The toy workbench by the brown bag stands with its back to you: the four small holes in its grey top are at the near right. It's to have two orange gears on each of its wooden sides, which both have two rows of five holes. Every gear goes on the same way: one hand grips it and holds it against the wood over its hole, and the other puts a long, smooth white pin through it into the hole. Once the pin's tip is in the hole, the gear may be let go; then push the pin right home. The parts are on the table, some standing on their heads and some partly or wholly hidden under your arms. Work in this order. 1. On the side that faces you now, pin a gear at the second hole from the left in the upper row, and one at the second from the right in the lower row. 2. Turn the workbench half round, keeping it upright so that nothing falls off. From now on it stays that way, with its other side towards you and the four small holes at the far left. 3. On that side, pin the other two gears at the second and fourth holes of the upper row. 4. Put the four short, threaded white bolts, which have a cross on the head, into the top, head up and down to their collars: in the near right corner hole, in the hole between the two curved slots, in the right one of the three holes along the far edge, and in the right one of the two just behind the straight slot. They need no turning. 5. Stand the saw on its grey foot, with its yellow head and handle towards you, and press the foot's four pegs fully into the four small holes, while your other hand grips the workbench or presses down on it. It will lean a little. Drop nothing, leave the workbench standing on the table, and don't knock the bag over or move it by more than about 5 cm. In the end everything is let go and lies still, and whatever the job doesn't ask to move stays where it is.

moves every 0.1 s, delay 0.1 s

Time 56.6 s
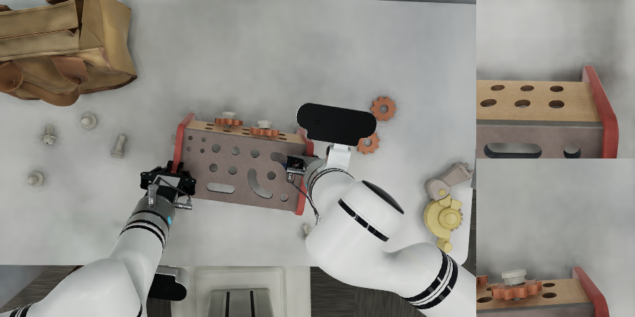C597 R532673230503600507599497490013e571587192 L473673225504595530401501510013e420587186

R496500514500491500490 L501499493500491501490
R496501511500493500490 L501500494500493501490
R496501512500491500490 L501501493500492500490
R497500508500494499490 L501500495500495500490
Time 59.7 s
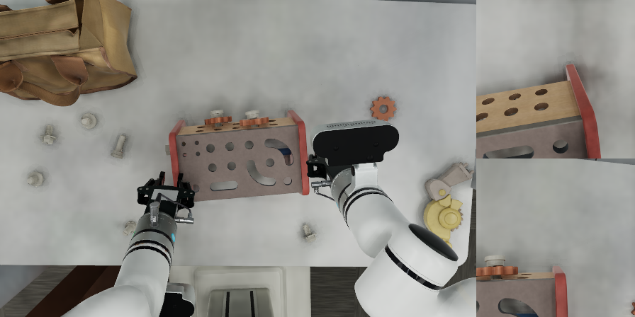C597 R541667232498597524599499513027e587584187 L472668221498595532401494512025e422584187

R527513492507499501512 L493498499500509504500
R524521491509499502512 L494497499500512504500
R526526488508500501507 L494497499500512503500
R525525489507499501509 L493498499500511503500
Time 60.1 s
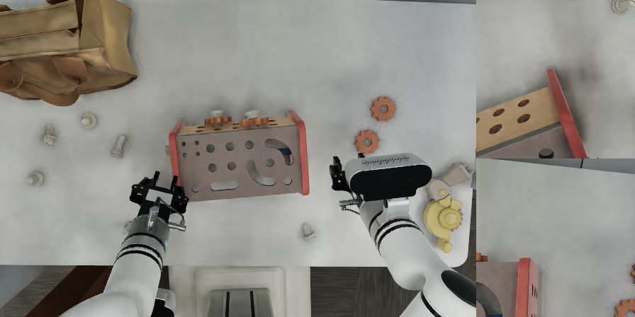C597 R551672228496593536599499515038e602587177 L470667220499595532405489529025e419582187

R524525488507499502508 L492498499500511504500
R524525488507499502505 L493498499500511504500
R524525488508499501508 L493498499501512504500
R524526487508499502508 L493498498501512504500
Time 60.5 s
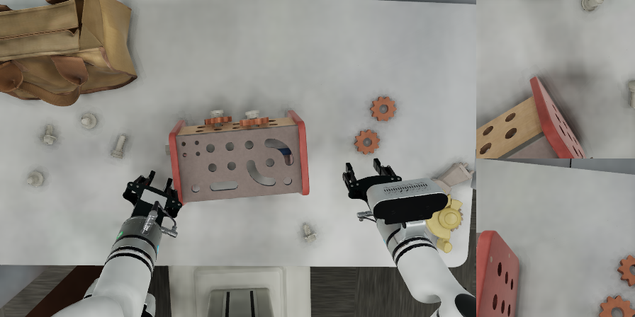C597 R560682224493588546599500517048e612594164 L467666220499594533412484545025e416579186

R522527485507499502505 L493499499500511504500e492500496
R523526485507499502509 L493500499500512504500e492501496
R521527485507499502508 L493500499500512504500
R521527485507499502505 L493500500501511504500
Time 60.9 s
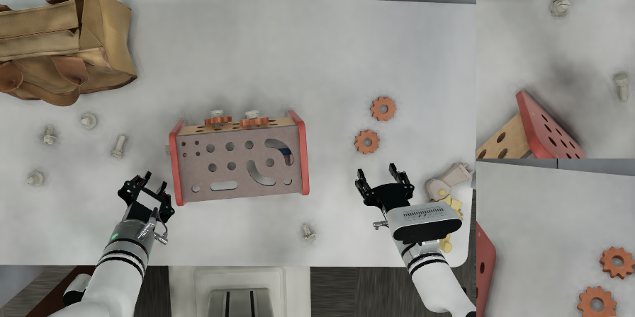C597 R570692220490582557598499519059e618601146 L465665220500594533423479560026e414578184

R509516489504499502500e497519463 L492501499501514505500
R500505494e496514479 L491502498501517506500
R494501497 L490501499501517505500
R497502497 L490501499501517505500
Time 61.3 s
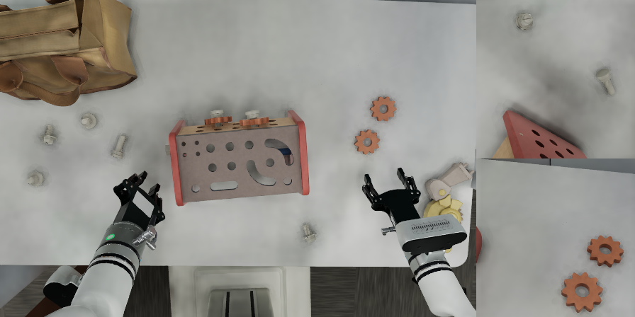C597 R575697217488579561598499520062e618607134 L463665219501594534441473576026e411576183

R498501499 L489502499501517506500
R497500500e495510490 L490502499501517506500
Re494512488 L490502499501517506500
R498503496 L490503498501517506500
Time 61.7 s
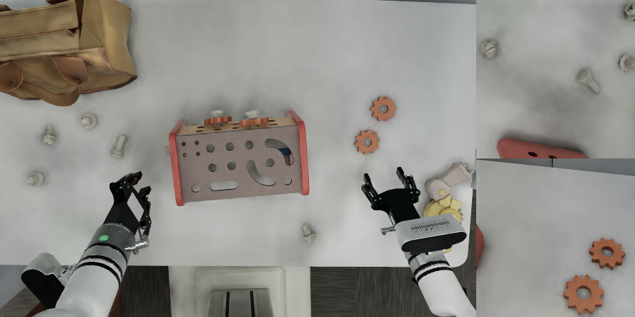C597 R574697217488579561598499520062e618609132 L459666219502594535465468588026e407574180

L490504498501517506500
L490505499501517507500
Re494509491 L490505499502517507500
Re494511489 L492505499502517506500e491502493
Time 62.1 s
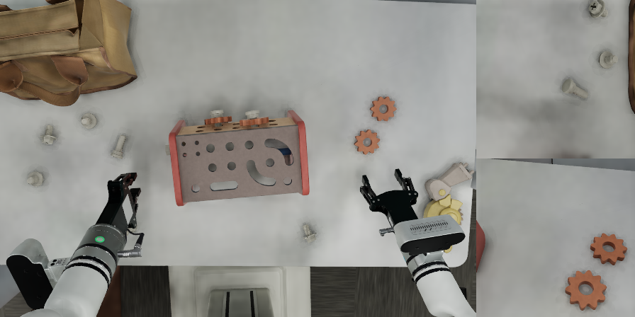C597 R574697217488579561598500520062e617610131 L455668218503593536493464593026e405572178

R498502497 L491506498501517506500e491502493
L491507498501517506500
L490507498501517506500
L491506498501517506500
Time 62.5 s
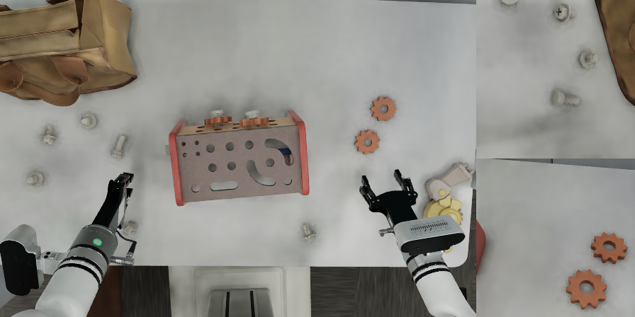C597 R574697217488579560598500519062e616612128 L452670218504593537522463590026e402572176

Re494509492 L491507498502517506500
Re494509492 L491508498502517506500
R499502498 L490509498501517507500
L491509499502517507500
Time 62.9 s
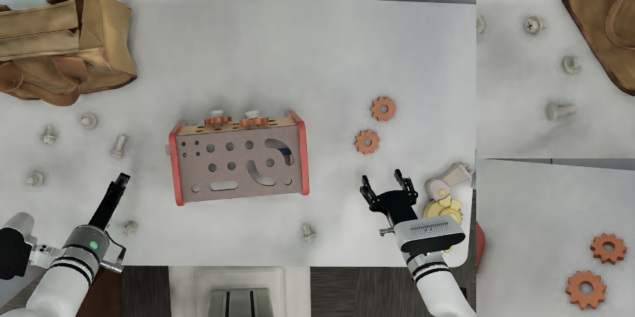C597 R574697217488579560598501519062e615614127 L449673217505592538548464580026e399571174

L491509499502517507500
L491510498501517507500
Re494508494 L491510499502517506500e492508492
Re494508493 L490510499502517506500e490511490
